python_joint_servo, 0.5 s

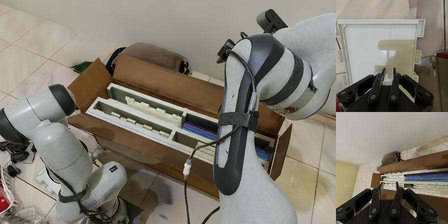R joints 0 -33 5 -103 34 99 12, 421 -42 795, 40 53 -75, 3 -82 -57, 45. L joints 67 21 -4 -163 -26 184 11, 114 537 47, 0 0 -100, 98 -21 0, 29. Camera -109 -115 1282, 52 25 -82, 44 -90 0
right.servo_j([-0.006, -0.567, 0.083, -1.803, 0.591, 1.735, 0.213])
right.gripper.move(0.045)
left.servo_j([1.178, 0.374, -0.072, -2.837, -0.455, 3.203, 0.197])
left.gripper.move(0.029)

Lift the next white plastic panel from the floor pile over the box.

left.servo_j([1.210, 0.479, -0.101, -2.786, -0.448, 3.256, 0.203])
left.gripper.move(0.028)
